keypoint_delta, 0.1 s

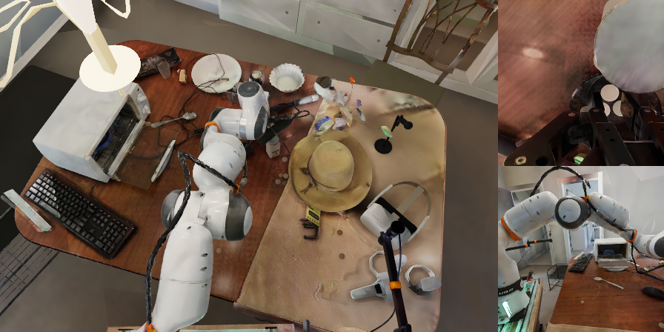R 46 1214 739, 18 98 10, -80 20 -57, 25. Camera 1251, -1 89 45, 100 1 0

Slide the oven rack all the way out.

R496477501497500496504498501
